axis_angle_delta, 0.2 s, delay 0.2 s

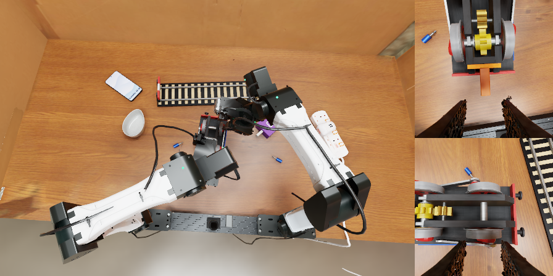R 309 -23 202, 5 55 -83, 100 -10 -1, 29. L 163 41 201, 32 -10 -94, -15 -99 5, 31. Camera 28 31 901, 31 1 -95, 5 -100 1

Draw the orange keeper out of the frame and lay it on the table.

right position: 0.0 0.0 -0.5; rotation: -0.94 0.34 0.01 0.7; gripper: 2.9
left position: 0.3 -0.5 -0.6; rotation: 0.41 -0.22 0.88 3.9; gripper: 3.2
